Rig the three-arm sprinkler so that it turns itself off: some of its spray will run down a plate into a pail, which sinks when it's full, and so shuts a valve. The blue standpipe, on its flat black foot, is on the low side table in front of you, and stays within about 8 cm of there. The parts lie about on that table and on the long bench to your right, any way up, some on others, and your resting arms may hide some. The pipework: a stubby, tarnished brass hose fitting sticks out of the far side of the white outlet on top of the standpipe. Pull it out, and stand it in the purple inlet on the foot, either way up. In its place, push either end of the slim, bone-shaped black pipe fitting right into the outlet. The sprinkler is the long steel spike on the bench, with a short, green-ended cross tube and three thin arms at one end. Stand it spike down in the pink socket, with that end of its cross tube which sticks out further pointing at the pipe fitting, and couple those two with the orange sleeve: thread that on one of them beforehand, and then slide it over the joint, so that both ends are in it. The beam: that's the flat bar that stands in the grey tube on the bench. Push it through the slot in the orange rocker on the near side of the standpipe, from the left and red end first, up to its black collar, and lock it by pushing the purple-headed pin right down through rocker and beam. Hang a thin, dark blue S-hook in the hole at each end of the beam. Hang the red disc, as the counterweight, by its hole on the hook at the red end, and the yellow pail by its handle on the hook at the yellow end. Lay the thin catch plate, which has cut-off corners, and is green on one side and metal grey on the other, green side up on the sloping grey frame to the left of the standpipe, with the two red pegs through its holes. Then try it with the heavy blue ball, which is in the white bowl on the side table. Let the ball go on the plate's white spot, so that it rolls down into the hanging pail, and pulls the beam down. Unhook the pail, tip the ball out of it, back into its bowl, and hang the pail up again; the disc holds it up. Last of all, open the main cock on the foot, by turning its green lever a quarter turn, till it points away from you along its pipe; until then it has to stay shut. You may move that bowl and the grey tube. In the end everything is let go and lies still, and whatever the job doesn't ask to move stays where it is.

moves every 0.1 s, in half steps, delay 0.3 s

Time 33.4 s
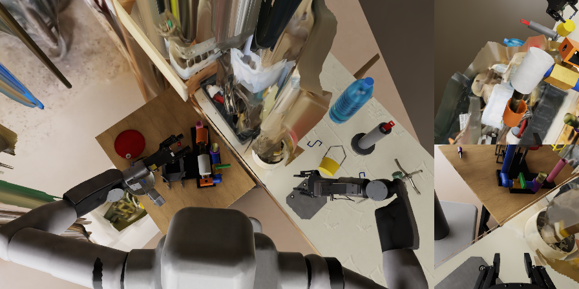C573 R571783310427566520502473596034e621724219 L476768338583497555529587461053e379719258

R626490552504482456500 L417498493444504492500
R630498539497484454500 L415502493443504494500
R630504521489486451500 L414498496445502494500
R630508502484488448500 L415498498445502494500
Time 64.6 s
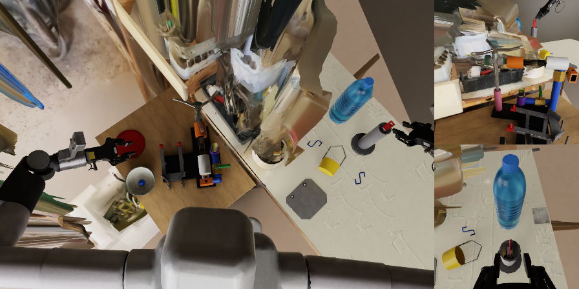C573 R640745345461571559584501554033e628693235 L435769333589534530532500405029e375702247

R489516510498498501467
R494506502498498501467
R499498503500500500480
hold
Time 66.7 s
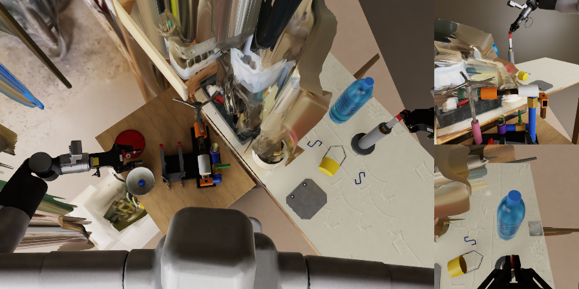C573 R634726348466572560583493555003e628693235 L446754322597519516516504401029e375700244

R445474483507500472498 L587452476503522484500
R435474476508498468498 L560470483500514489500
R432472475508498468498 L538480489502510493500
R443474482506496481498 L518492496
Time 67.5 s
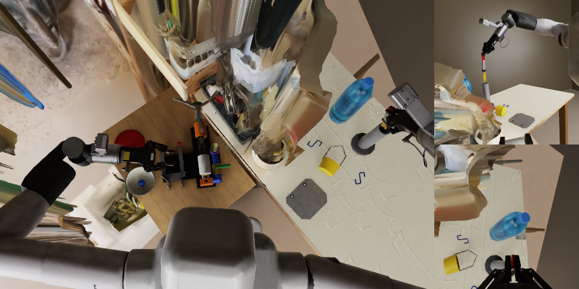C573 R615710343488573567576463554003e624683221 L471739317600503494494506400029e376704253

R400430473516476533498
R390440470512472536498
R387452467511466538498
R382476465508462542498
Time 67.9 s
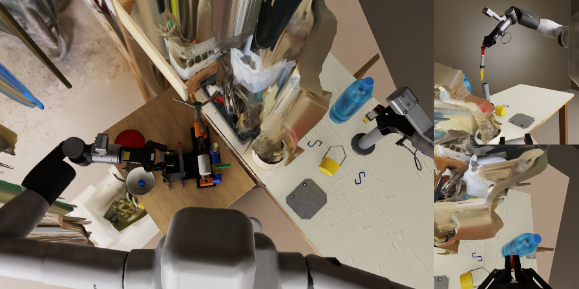C573 R600699340470565570574470560003e625687219 L471739316600503494494506400029e376704253

R379494462504460543498
R381516461502458544498
R382530460502458544498
R384550460501458540498
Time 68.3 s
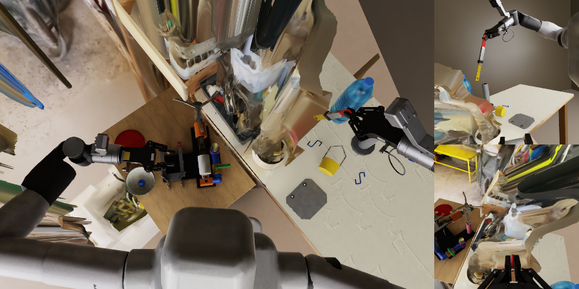C573 R575690333436545562564485576003e625690218 L472739316600503494494506400029e376704253

R384558460503458539498
R387568461503462539498
R389572460503464539498
R391572461505466539498
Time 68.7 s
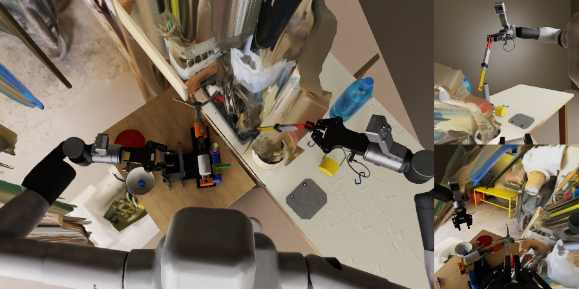C573 R551696325411520540540497591003e626693221 L472739316600503494494506400029e376704253

R392574463506468536498
R407564469505474532498
R421554474505480528498
R448538484504488518498
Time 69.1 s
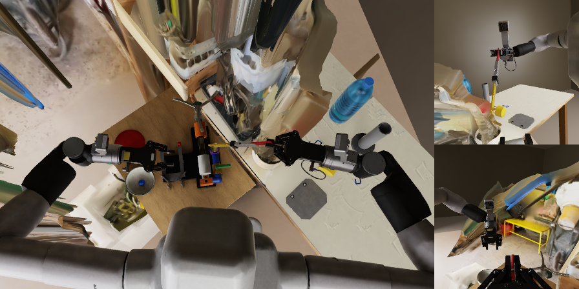C573 R529708317402492517517497599003e628698235 L472739316600503494494506400029e376704253

R466526488500492511498
R486512496500496506498
R496506499
R501504502
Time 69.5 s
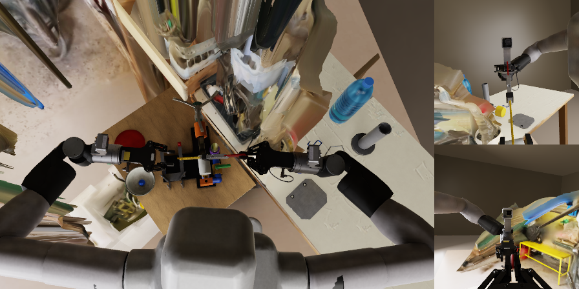C573 R515717313403475504505494600003e627708252 L472739316600503494494506400029e376704253

hold
hold
hold
L513500500
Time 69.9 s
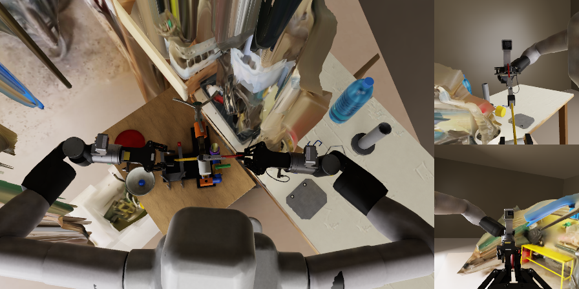C573 R514718313404474502504494600003e626710254 L472739316600503494494506400029e376704254

L527502499497498499500
L541502496
L547504494
L542502494
L534502495497500497500
L518502496497500499470
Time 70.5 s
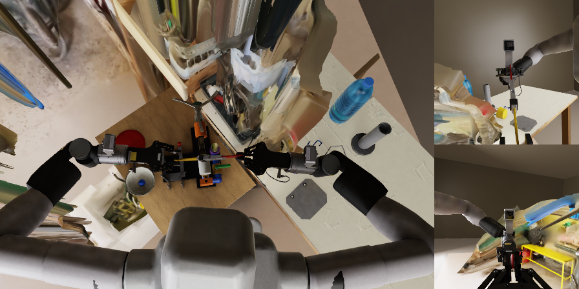C573 R514718313404473502504494600003e626710254 L477739317600502495495506400029e376704255

L507502495498502501470
L502502499500500500482
hold
hold
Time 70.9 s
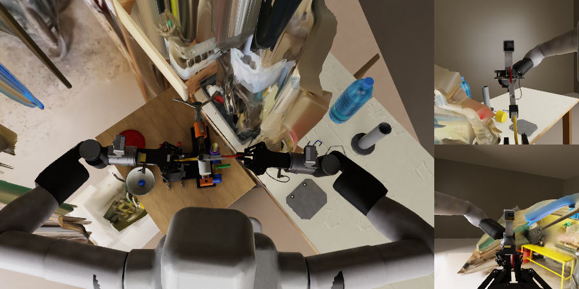C573 R514718313404473502504494600003e626710254 L483739316600501495495505400011e376705257

hold
hold
hold
hold
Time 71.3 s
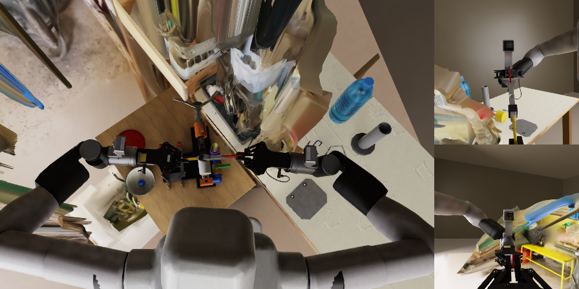C573 R514718313404473503504494600003e626710254 L483739316600501495495505400004e376706257

hold
R499500498500500500530
R499500498500500500530
R500500500499500498522
R501500502499500498505
R503500501
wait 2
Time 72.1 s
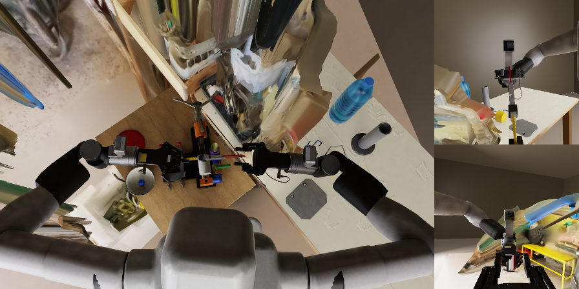C573 R514718312404474502504495600031e626710254 L483739316600501495495505400004e377706258

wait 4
R511502502
R523506500
R544516499
R561524498
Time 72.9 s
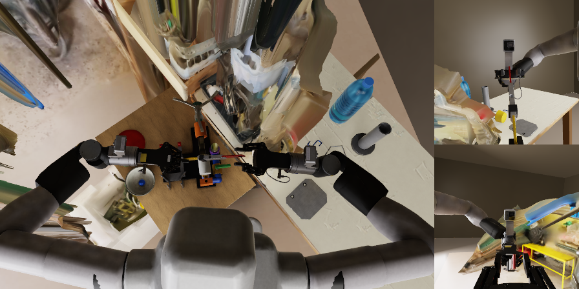C573 R514718312403474502504495600031e627709253 L483739316600501495495505400004e377706258

R544544493497506492500 L487502498
R519558487496510489500 L476502498499498503497
R502580474492512484500 L447506495496494508497
R495602466490514478500 L426508488495494510497
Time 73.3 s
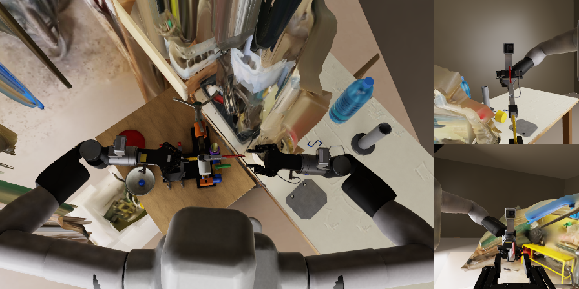C573 R523722312403475502504494600031e627707250 L483739315600501495495505400004e376705257

R494614460488516477500 L409520481497492516497
R494618458488516477500 L402532475497488522497
R492620454488516477500 L400546467497486528497
R492620454488516477500 L402556462498488530497
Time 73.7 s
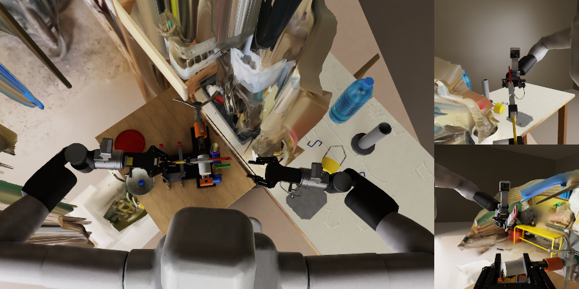C573 R524739307402488513513496599031e628705245 L471741313600507497497502400004e375702248

R492620454487518475500 L412564459498488530497
R492618454487516475500 L420570460498486530497
R491600456489514481500 L444566467497488528497e510464467
R491586463490512484500 L463562473498492524497e507468485
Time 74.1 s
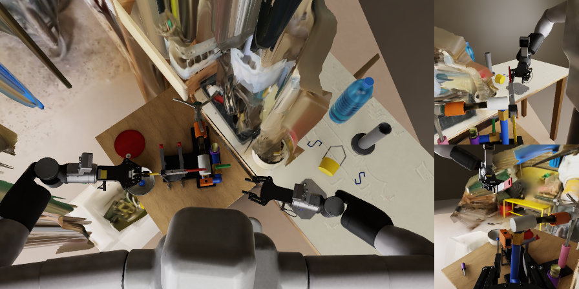C573 R523764300404508526526498597031e628705243 L451751306596527505505501400004e375695233

R495560472492506488500 L493560481498496518497
R495540480495504493500 L513560489496498512497
R497518491 L525536493496500506497
R497508492 L527516497
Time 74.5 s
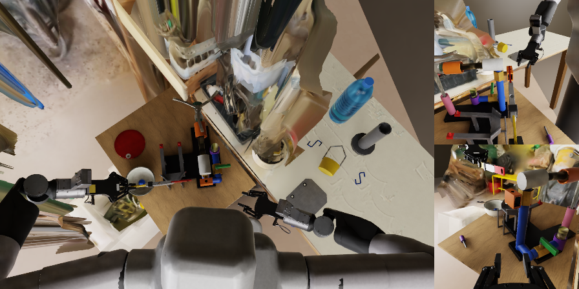C573 R522783293409523534535499594031e628708244 L441765300588545512512502401004e377689227

R499502496 L517506500
R499502496 L508502499
R499502496
hold
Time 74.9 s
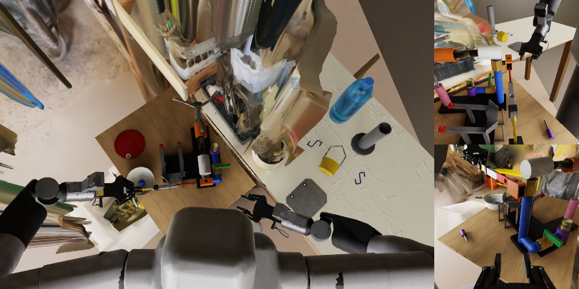C573 R522786292410525536537499593031e628710244 L444772299586549511513501401004e376690228

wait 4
L504500501499498503497
L507500502
L509498501
L510498503
L511498502
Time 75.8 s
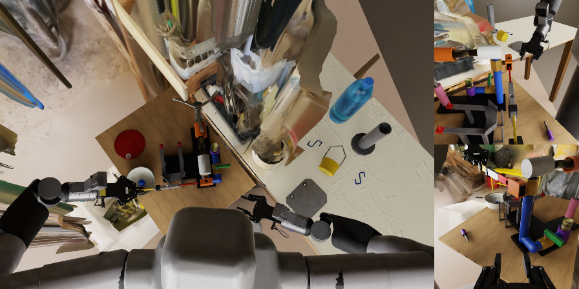C573 R522787291410526535537500593031e628710244 L445772299586550511513500401004e376690229

L516500503
L514500504
L511498502
L504498501
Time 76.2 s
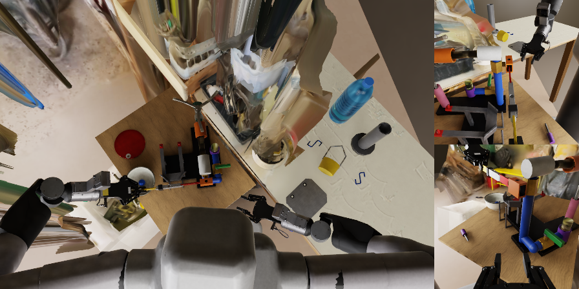C573 R522787291410526535537500593031e628710244 L447772299586550512514500401004e376690229

hold
hold
hold
L511500502
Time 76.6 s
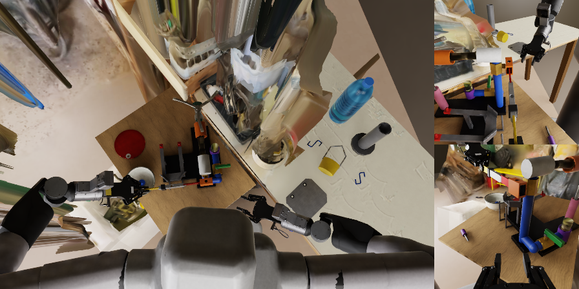C573 R522787291410526535537500593031e628710244 L449772300586550511513500401004e376691229

L525500504
L540500505
L546500505501502497497
L548500504
L548500504
L550500504501500497497
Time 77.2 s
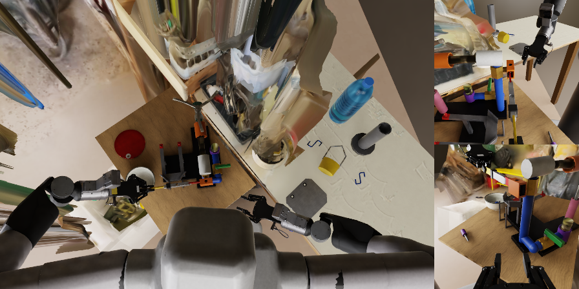C573 R522787291410526535537500593031e628710244 L455772301586550512514500401004e376692231

L550498504
L549500506
L549500506501500497497
L547500507
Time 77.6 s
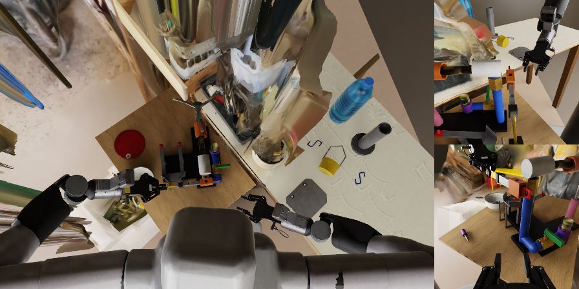C573 R522787291410526535537500593031e628710244 L464773302586549512513501401004e375694235

L542500506501500497497
L529500505
L518500504
L509500501
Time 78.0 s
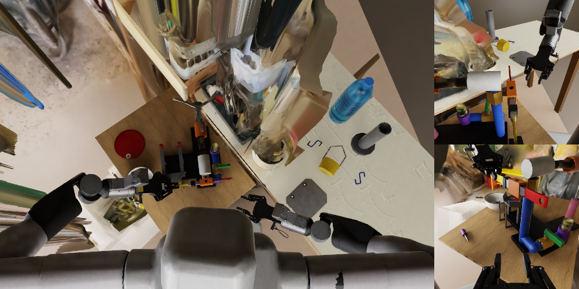C573 R522787291410526535537500593031e628710244 L474773303587548513514501401004e375697240

L504498501
hold
hold
hold
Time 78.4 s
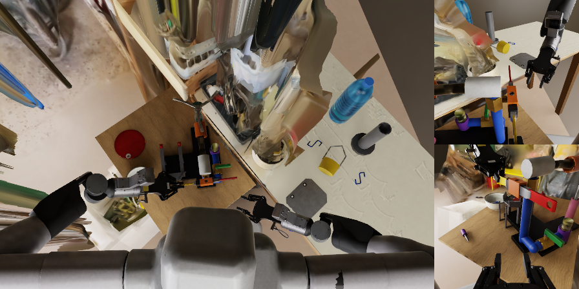C573 R522787291410526535537500593031e628710244 L477773303587548513514501401004e375699242

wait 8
L503498501499500498521
L503498501499500498521
L503500501500500500516
L501500502
hold
hold
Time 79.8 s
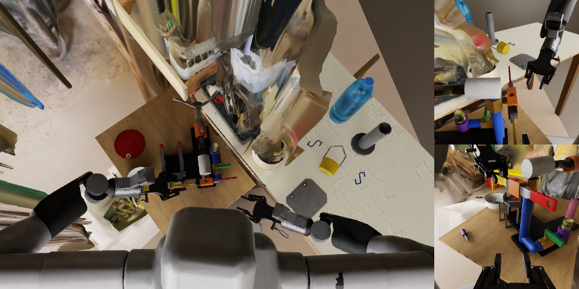C573 R522787291410526535537500593031e628710244 L477773303587547512514501401022e375699242

hold
hold
hold
L487494498
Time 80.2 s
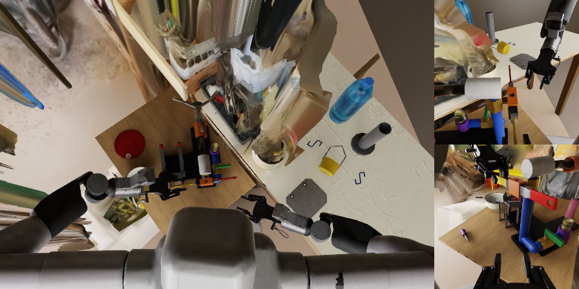C573 R522787291410526535537500593031e628710244 L477773303587548513514501401023e375699242

L475488496
L450474496
L432464494
L432476505504492501500
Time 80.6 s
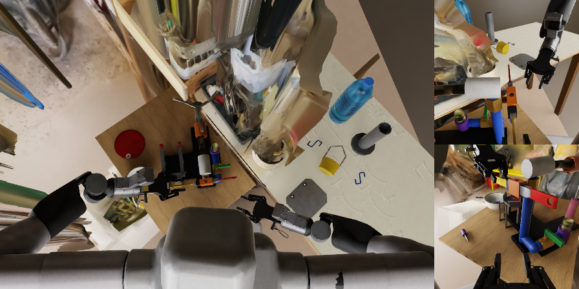C573 R522787291410526535537500593031e628710244 L476772303587548512513501401023e375698241

L440488510508488499500
L453506497515502501500
L457520487525514504500
L469532479532528508500
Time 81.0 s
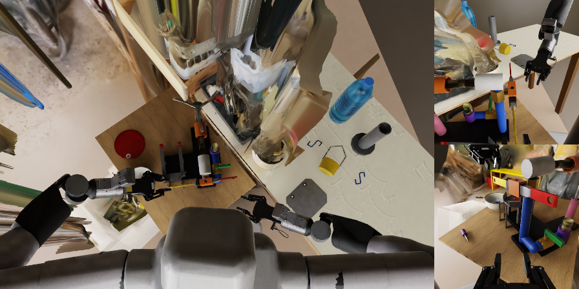C573 R522787291410526535537500593031e628710244 L465766302587547515516503401023e375693232

L476538474535538509500
L484536474535542509500
L490534476536542511500
L494532477536544511500
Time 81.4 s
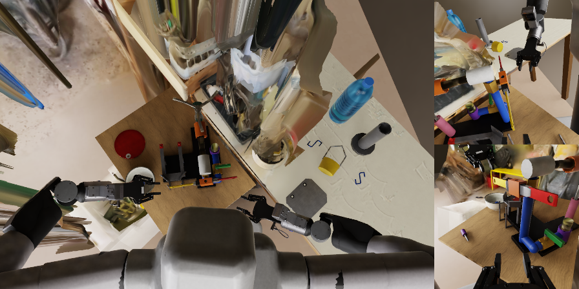C573 R522787291410526535537500593031e628710244 L457770299588547511500524403023e376692231

L497530478535546509500
L498530477535546509500
L498530477535546509500
L500530477533546510500
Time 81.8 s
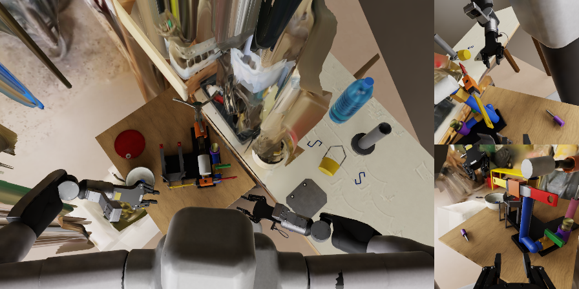C573 R522787291410526535537500593031e628710244 L456777293585553496467547418023e375696237

L503528478533546510500
L507526477533548510500
L507526477533548510500
L509524478533548510500
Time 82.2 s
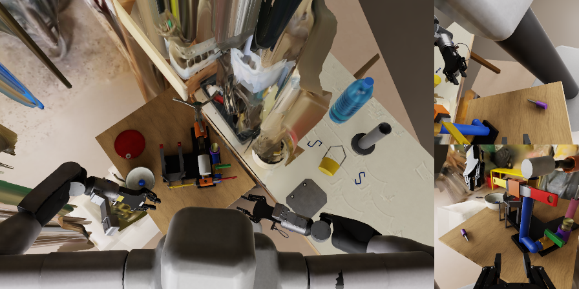C573 R522787291410526535537500593031e628710244 L455784288576563483439560449023e375699242

L509524478531548510500
L511524477531550510500
L510526475531550510500
L512526475529550509500
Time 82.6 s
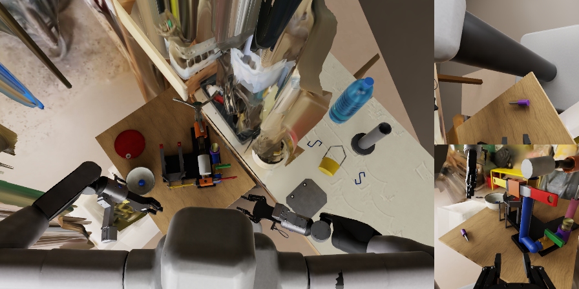C573 R522787291410526535537500593031e628710244 L455791284562574475422562490023e375701246

L515526476529550509500
L517526475527550510500
L518526473527550510500
L518530473525552512500
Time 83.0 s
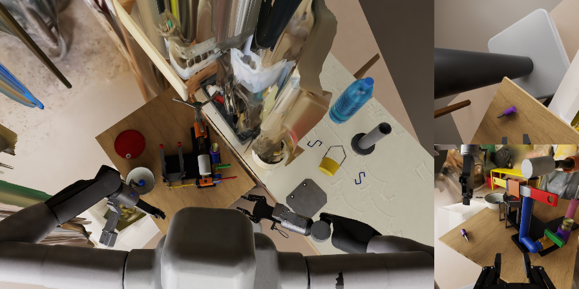C573 R522787291410526535537500593031e628710244 L456797280545585474421552533023e375704251

L520530472524554513500e514540542
L521528476522554514500e522548552
L526526478519554512500
L527524486515552514500
